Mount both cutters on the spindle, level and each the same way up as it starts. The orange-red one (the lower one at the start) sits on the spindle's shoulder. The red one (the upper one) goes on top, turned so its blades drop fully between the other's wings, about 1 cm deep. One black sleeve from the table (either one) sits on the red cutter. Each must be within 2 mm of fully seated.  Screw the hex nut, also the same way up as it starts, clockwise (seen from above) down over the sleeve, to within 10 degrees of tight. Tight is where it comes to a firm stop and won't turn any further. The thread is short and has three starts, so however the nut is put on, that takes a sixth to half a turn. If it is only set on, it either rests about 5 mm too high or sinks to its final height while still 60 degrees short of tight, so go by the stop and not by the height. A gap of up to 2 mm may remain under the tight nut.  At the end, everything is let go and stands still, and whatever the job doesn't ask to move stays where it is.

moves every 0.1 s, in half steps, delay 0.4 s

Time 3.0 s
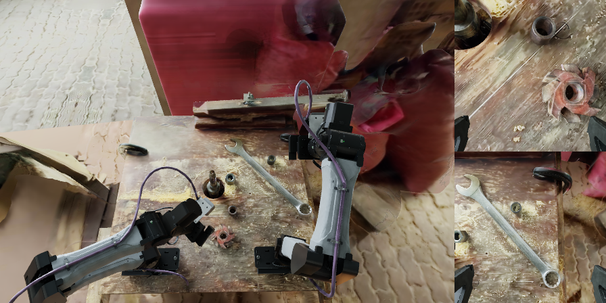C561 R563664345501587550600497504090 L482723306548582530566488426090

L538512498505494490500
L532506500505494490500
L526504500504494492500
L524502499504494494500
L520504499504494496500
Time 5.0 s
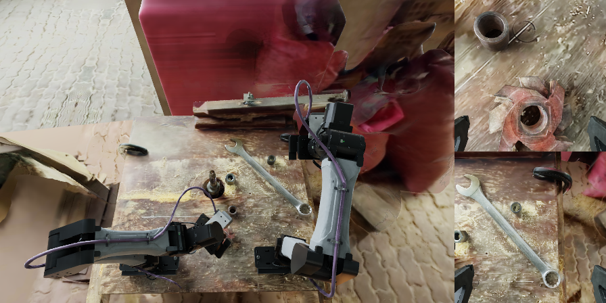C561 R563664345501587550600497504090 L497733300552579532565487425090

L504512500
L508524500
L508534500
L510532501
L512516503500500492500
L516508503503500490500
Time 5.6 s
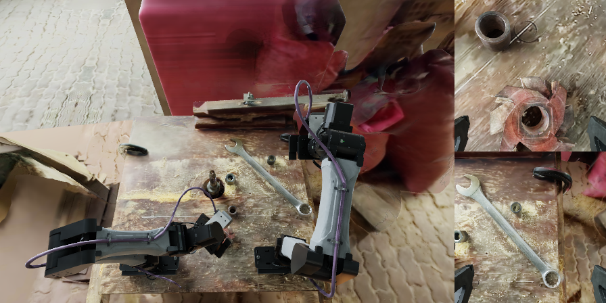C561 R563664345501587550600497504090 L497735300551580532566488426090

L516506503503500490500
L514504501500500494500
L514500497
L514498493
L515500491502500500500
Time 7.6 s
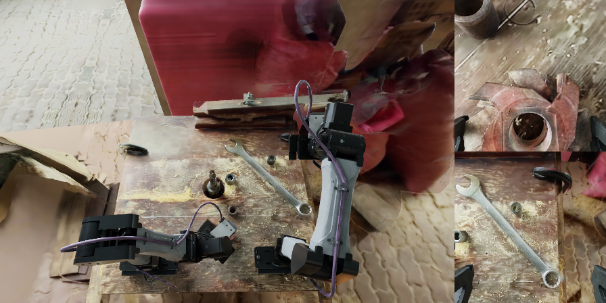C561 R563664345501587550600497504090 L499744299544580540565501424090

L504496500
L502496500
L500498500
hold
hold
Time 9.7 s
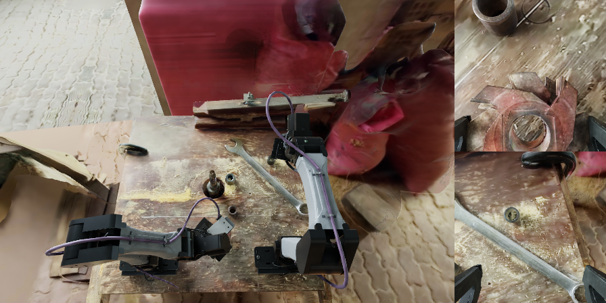C561 R556691355514589544597496476076 L495738300540582540567503426086

R500542534508532498500 L507424518502510498490
R500546534508532498495 L511422523504510496490
R498554534508534498495 L510416529502510494490
R494574538506536498500 L512400541504508492490
R496558526504528496500 L518410531507508486490
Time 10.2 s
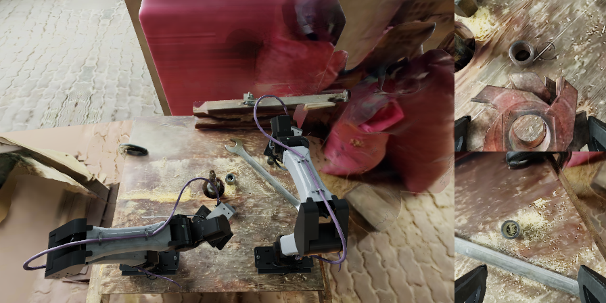C561 R553705362524588540589496455069 L495721307540582541569503427086

R498554526506524496500 L518410533507512486490
R498550530508522496500 L512414539505512488490
R494564536506522496500 L509402553505510490490
R496552526502516496500 L520414539507510486490
R499536524504510496500 L522422541507514488490
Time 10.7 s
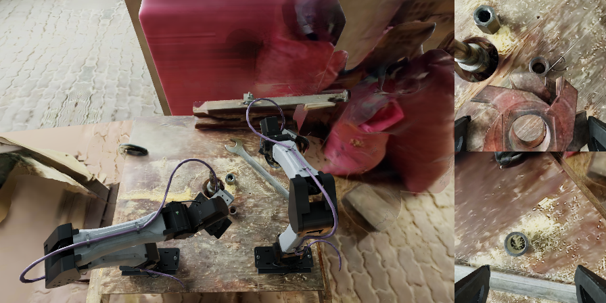C561 R551717367530588536580497441064 L493711313538583541569504428086

R498520526508508496500 L515432549505514490490
R496522530506506494500 L510424565505514490490
R497520522504504494500 L517428553509512488490
R499510516504502494500 L521438555511516487490
R501496512504502496500 L518452563509516486490
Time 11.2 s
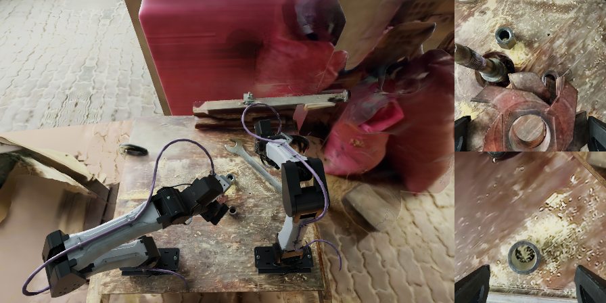C561 R550727371533588534575497434064 L491700321538583540569503428086

R503494510504502496500 L513456581507514488490
R504496506 L513470581511514487490
R504496506 L524480566515516485490
R504496504 L531488550515518483490
R502498504 L533490546515516481490
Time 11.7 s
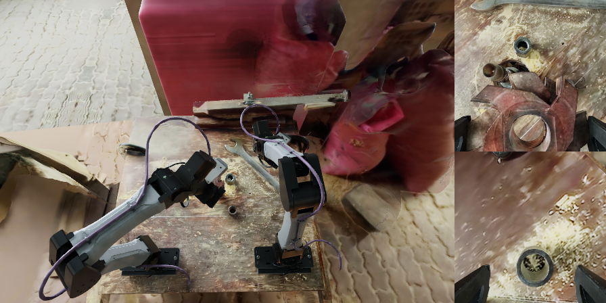C561 R549730374534587535574498433064 L487696333536585538570502429086

L532492542513514483490
L530492536513512483490
L532488530515512483490
L533488526515512483490
L533488526513512485490
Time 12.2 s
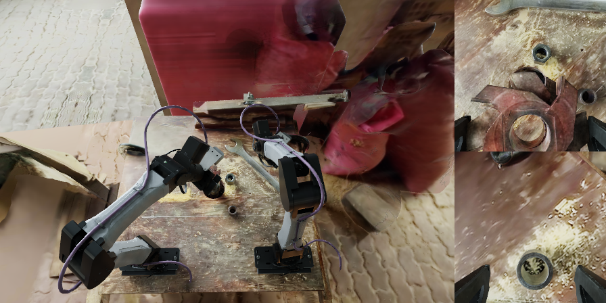C561 R549730374535586536574498433064 L485699342536586538570503428086

L532488528513510485490
L530488528513510483490
L531484526513510483490
L531478522513510485490
L533472522515510485490
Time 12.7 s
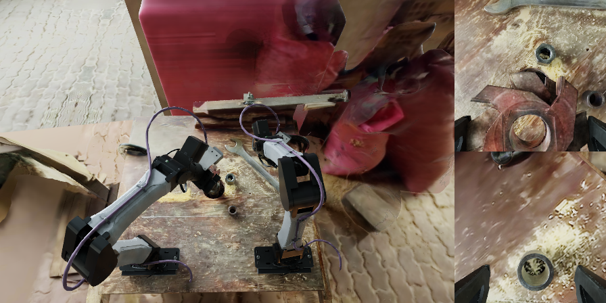C561 R549730374536586536574497433064 L485702344536586537569502427086

L533472520513510483490
L531472520513510485490
L531472518513510485490
L527474518513508487490
L521478515511506489490
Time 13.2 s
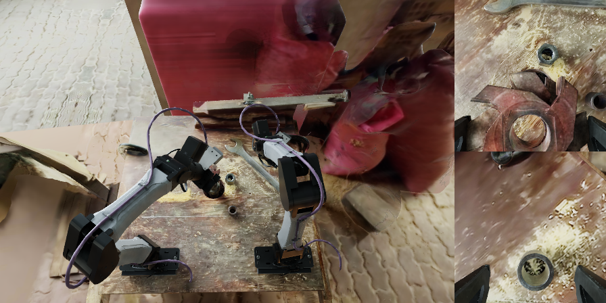C561 R549730374536586536574497433064 L484704345537585537569502427086

L515484511506504492490
L508488506504502494490
L504492504
L500494502
L498496502
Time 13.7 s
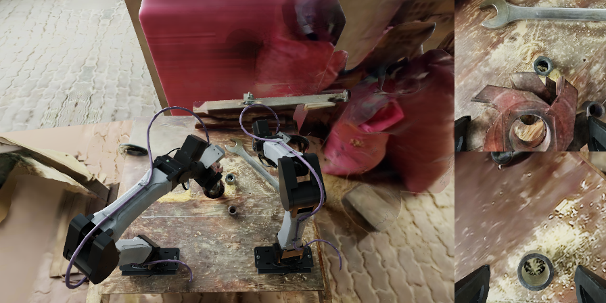C561 R549730374536586536574497433064 L488702347542582539566502425086

L498496502
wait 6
L500502500
L498508502
L498512502
L498518502
L498526498
L498530496
L498526496
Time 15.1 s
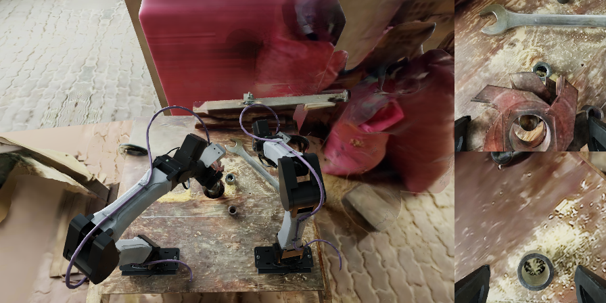C561 R549730374536586536574497433064 L489701348544580540565501424086

L498518498
L498516498
L498516496
L498518494
L498518494
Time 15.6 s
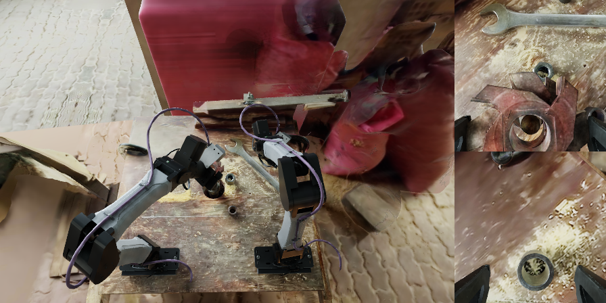C561 R549730374536586536574497433064 L489703349545580541566502425086

L498520494
L500520498
L502518500
L502518500
L502520502
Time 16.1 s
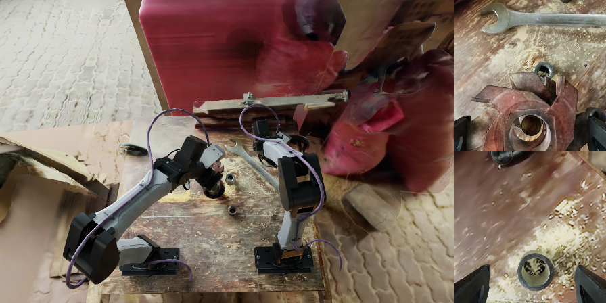C561 R549730374536586536574497433064 L488704349544580540566502425086

L502520500
L502522502
L504522502
L502524500
L500526500
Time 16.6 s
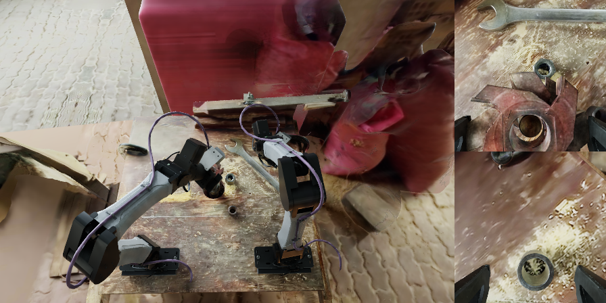C561 R549730374536586536574497433064 L488707348544580540566502424086

L500524500
L500522502
L500524502
L500526502
L500524502
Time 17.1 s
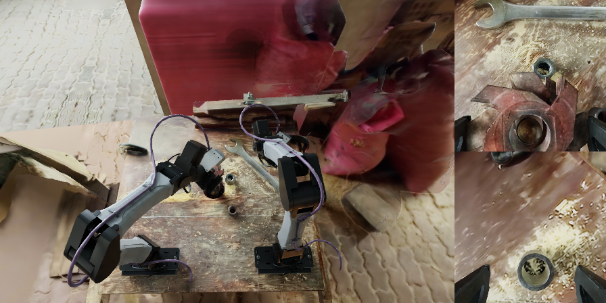C561 R549730374536586536574497433064 L488710348545580540565501424086

L500524502
L500522502
L500522502
L500522502
L500524502
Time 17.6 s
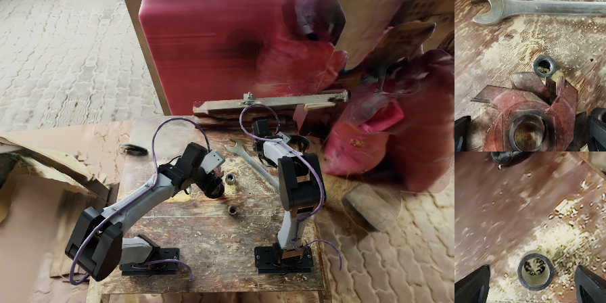C561 R549730374536586536574497433064 L489713348545580540565501424086

L500522502
L500524502
L500524502
L500522502
L500524502
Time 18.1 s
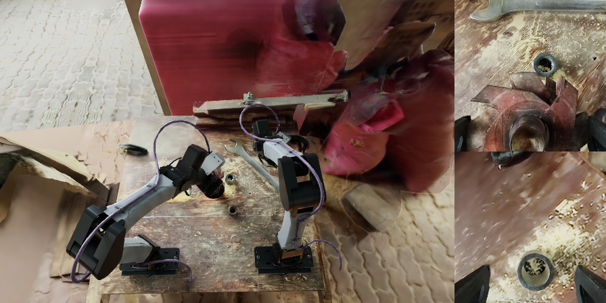C561 R549730374536586536574497433064 L489716348545580540565501424086

L500524502
L500524500
L500524500
L500524502
L500522502
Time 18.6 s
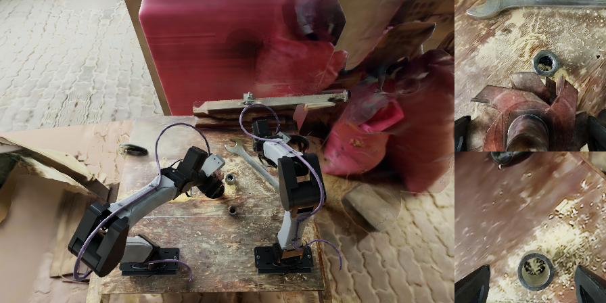C561 R549730374536586536574497433064 L489719348545580540565501424086

L500524502
L500524500
L498522500
L498524500
L500524500
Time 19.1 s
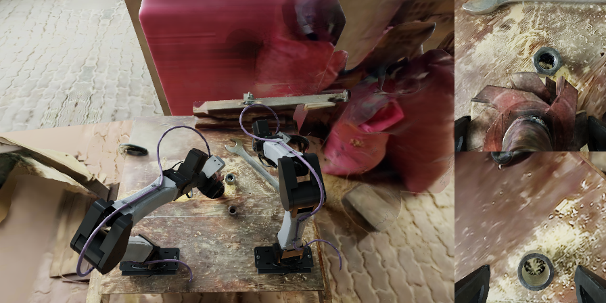C561 R549730374536586536574497433064 L489722348545580540565501424086

L500524502
L500524500
L500524500
L500522500
L498524500
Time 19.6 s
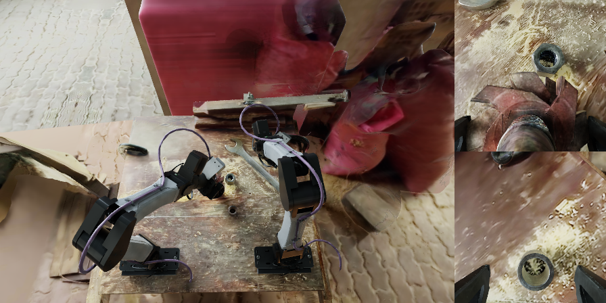C561 R549730374536586536574497433064 L489725348545580540565501424086

L498526500
L500524500
L500518500
L500512500
L498508500
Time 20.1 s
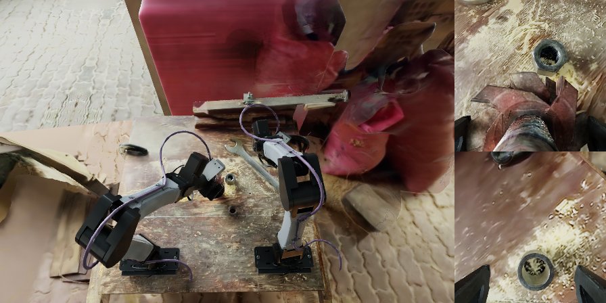C561 R549730374536586536574497433064 L489728348545580540565501424086

L498510500
L498510498
L498510498
L498508500
L496504500
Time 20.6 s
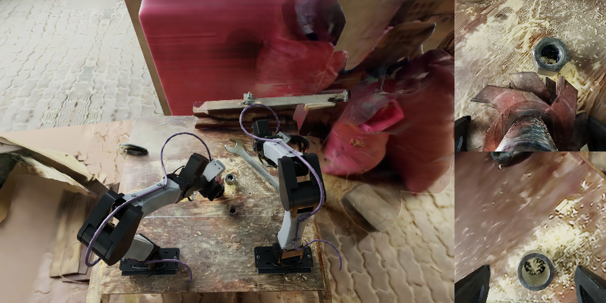C561 R549730374536586536574497433064 L489730348545580540565501424086

L496504500
L496504500
R502506498 L496504500500498500514
R502510498 L496504500500500500505
R502518496 L484484491
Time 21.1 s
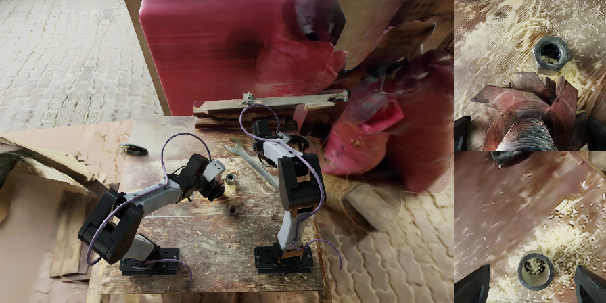C561 R549730374536586536574497433064 L489730348545580540565501424086

R502526496 L465470474496500504500
R502530494 L443452473494500506500
R502528494 L429444476490500507500
R502524494 L425450474483502509500
R502516496 L452474467481506509500
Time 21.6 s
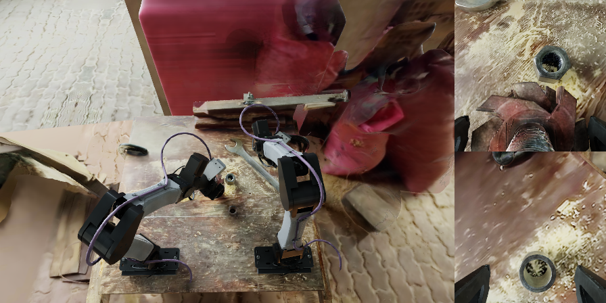C561 R549731375535586536574498433064 L490728350547577543565502424089

R502518496 L454476469479508509500
R502520496 L445472483481508509500
R502522494 L434458494484506507500
R502520492 L455468485484508503500
R502518494 L457476481482512503500
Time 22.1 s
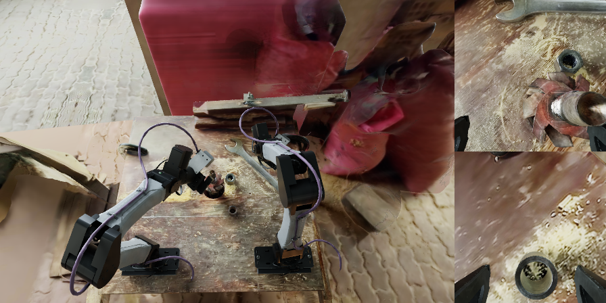C561 R549734375536586536574498433064 L479715352546576547568505426090

R502518494 L453476483480512503500
R502522494 L444468497482510503500
R502520492 L461482490482510501500
R502518492 L467494484478512501500
R502514494 L467502480476512499500
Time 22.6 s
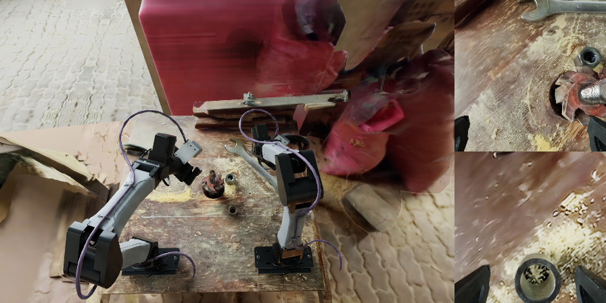C561 R549736375536586536574498433064 L468706357543577547568506427090

R502514494 L465498488478510499500
R502514494 L469496486482508497500
R502514492 L483498479482510497500
R502512492 L487504477482510495500
R503512490 L491506475482508495500
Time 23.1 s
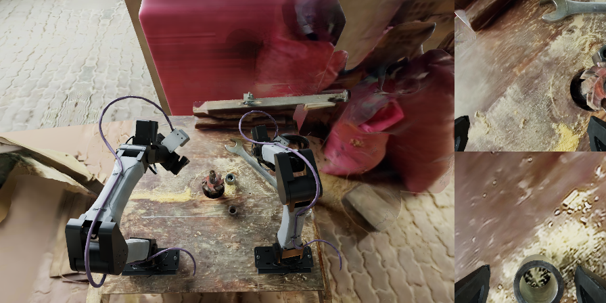C561 R549738375535586536574498433064 L457700363541578547568507427090

R502510492 L491508475482508495500
R502510492 L493508476482508495500
R502508494 L493506478482506493500
R502506496 L495506478482506493500
L500508474482506493500
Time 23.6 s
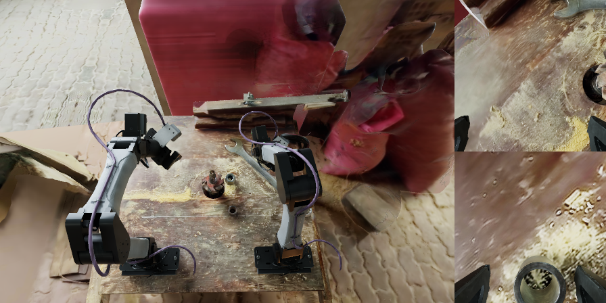C561 R549739375535586537574498433064 L451698366541579546567508426090

L506508472484506493500
L508508470484506493500
L510508471484504493500
L510508471484504493500
L510508471482504491500
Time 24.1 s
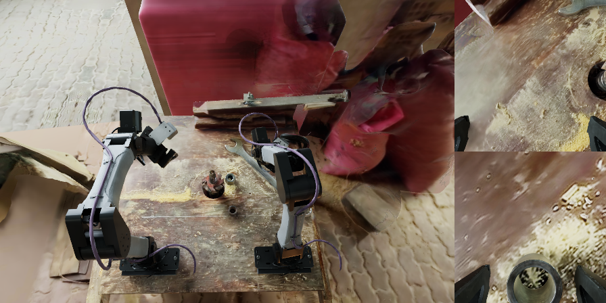C561 R549740374536586536574498433064 L448697368541579545567508426090

L510508471482504491500
L508508472484504493500
L505508476488502495500
L505506482490502497500
L503504490
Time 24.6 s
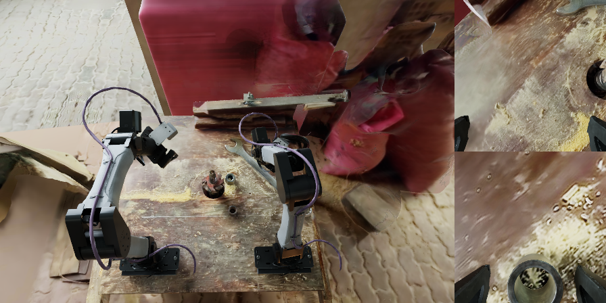C561 R549740374536586536574498433064 L449698367542580544566506425090

L500502496
hold
hold
hold
hold
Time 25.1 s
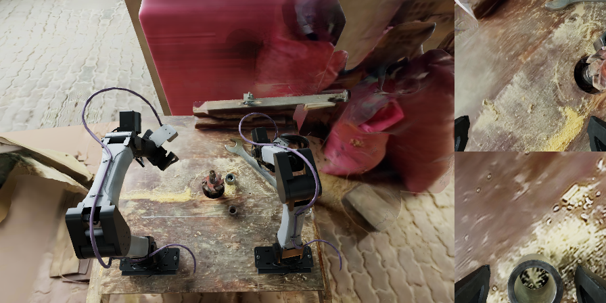C561 R549740374536586536574498433064 L450699364545581538565500424090

R500500500500500498460
R500498500500500498460
R500500500500500498460
R500498500500500498467
R500498500500500498467
R500500500500500498467
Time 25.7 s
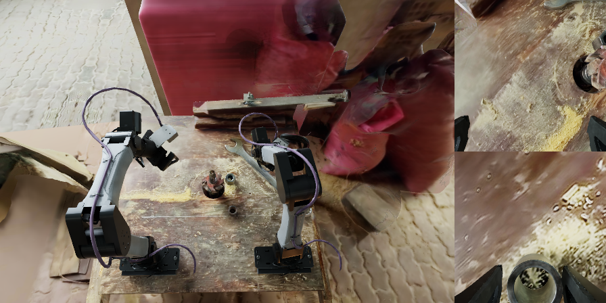C561 R549740374536586536574498433040 L450699363545581537565499424090

R502500500
R502500500
R500498500
hold
R496474496
R490448493
R473408486500494500490
R459368484504488502490
R443342485510476505490
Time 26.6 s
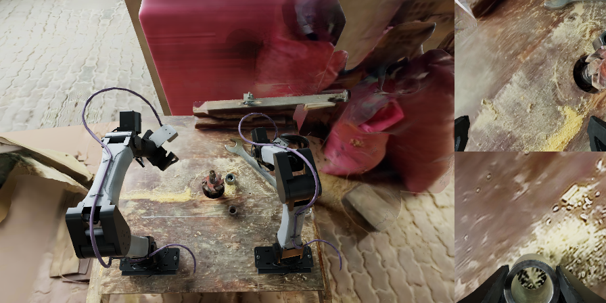C561 R549740374536586536574497433035 L450699364545581538565499424090

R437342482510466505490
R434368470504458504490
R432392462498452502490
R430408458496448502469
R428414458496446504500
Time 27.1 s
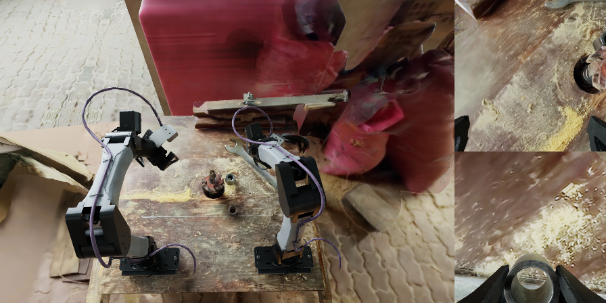C561 R542725370534586538580496440035 L450699364545581538565500424090

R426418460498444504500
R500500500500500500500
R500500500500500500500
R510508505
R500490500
